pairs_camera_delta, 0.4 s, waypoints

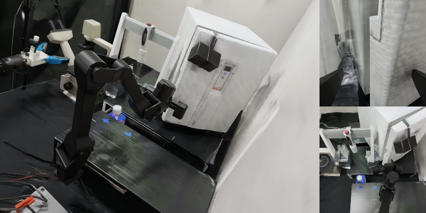R 41 -31 920, 34 -20 92, 86 47 -22, 85. Camera 616, 28 -79 -54

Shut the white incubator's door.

position x=-2 y=-5 z=+6 rotation rx=+0.0 ry=+0.1 rz=+0.2 grip=+1
